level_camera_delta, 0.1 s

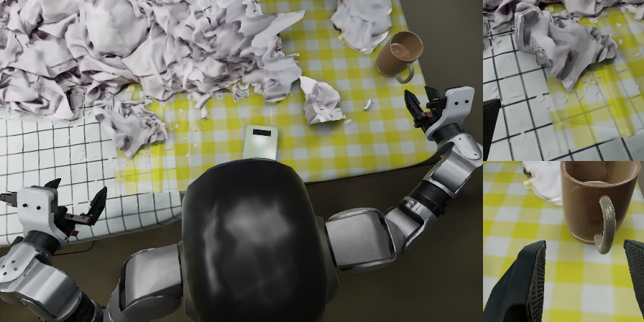R 376 639 277, -19 36 91, 98 4 19, 41. L -289 570 68, 14 57 81, 99 -1 -17, 82. Camera 755, 0 98 20, 100 0 0

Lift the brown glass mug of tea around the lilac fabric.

R505496508501501498499
